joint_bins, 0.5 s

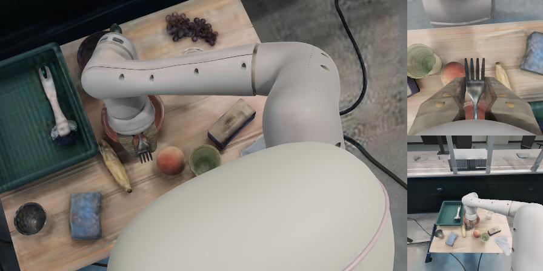R joints -6 47 62 80 -22 88 -117, 460 33 165, -36 4 -93, 11 99 0, 26. Camera 122 33 1277, 27 -12 -96, -41 -91 0

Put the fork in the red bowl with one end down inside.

140 126 108 122 141 127 119 0
